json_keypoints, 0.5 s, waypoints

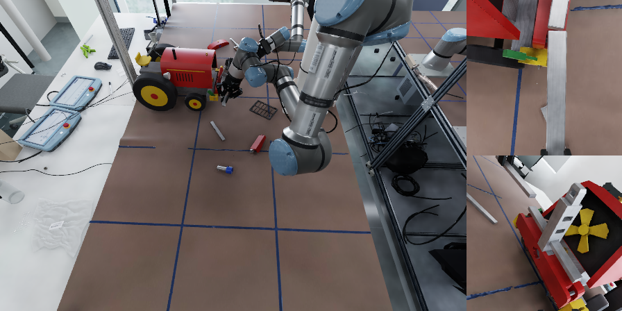R 377 -114 155, 82 46 -34, 56 -49 67, 30. L 453 221 185, 35 0 -94, -93 -8 -35, 18. Camera 375 1114 1009, 2 -56 -83, -100 -3 0
{"right": {"points": [278.4, -169.4, 195.8, 362.6, -101.5, 138.0, 390.6, -126.3, 171.5]}, "left": {"points": [411.0, 221.2, 297.0, 435.6, 219.2, 178.1, 471.0, 222.2, 191.4]}}

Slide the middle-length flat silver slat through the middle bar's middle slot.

{"right": {"points": [277.6, -169.0, 195.5, 362.1, -101.3, 138.2, 389.7, -125.9, 171.2]}, "left": {"points": [413.5, 150.9, 306.5, 452.6, 147.6, 192.7, 470.9, 146.3, 200.8]}}
